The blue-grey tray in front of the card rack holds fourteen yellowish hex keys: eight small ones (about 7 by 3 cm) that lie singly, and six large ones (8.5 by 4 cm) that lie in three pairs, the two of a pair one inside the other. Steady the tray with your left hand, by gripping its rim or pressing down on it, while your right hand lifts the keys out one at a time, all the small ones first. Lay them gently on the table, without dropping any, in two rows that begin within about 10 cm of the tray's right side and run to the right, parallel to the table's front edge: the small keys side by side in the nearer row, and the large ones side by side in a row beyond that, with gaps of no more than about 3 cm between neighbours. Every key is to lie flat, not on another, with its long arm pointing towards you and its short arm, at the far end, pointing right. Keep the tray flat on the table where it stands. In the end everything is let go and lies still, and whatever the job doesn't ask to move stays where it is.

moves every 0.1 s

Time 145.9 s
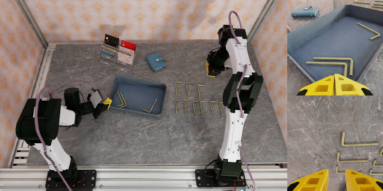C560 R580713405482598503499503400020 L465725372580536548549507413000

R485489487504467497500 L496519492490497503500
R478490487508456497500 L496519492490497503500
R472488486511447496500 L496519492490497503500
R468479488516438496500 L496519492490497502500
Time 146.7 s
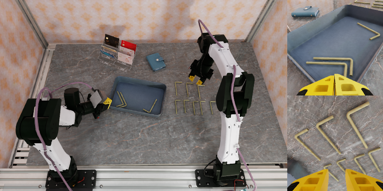C560 R561717393485599493589510455020 L465725372580536548549507413000

R463475487519417497500 L496519492490497503500
R463476485518416498500 L496519492490497503500
R463474485518416499500 L496519491490497502500
R462472486517416500500 L496519492490497502500
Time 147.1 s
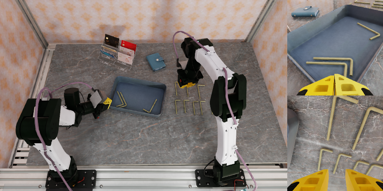C560 R548717387490599491593512534020 L465725372580536548549507413000

R462472486517416500500 L496519491490497502500
R462474486515415500500 L496519492490497502500
R462475484514415500500 L496519492490497502500
R463475484513416501500 L496519492490497503500
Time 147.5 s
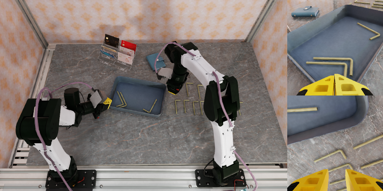C560 R536717380496600491539510592020 L465725372580536548549507413000

R463475484511417501500 L496519492490497503500
R464474484510420501500 L496519492490497503500
R464474485509422501500 L496519492490497502500
R466473486508428502500 L496519492490497502500
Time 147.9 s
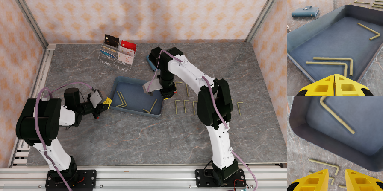C560 R524716375500600494464506593020 L465725372580536548549507413000

R468475487507434501500 L496519491490497502500
R475479487505444500500 L496519492490497502500
R479483488503452499500 L496519492490497503500
R482487492503463499500 L496519492490497503500
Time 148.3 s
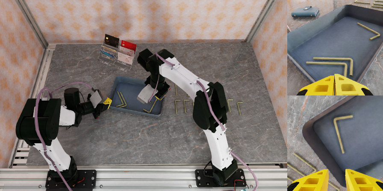C560 R515713372500600498421501562020 L465725372580536548549507413000

R484491495504471499500 L496519492490497503500
R487503498504480500500 L496519492490497502500
R487513501505486501500 L496519492490497502500
R490525502504491501500 L496519492490497502500
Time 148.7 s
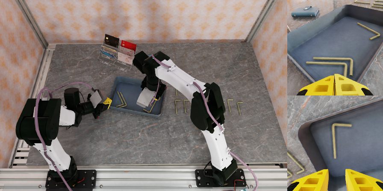C560 R512716371501600500411501546020 L465725372580536548549507413000

R492534501504494501500 L496519492490497502500
R493533501503496501500 L496519492490497503500
R493529501503497501500 L496519492490497503500
R493522502504497501500 L496519492490497503500
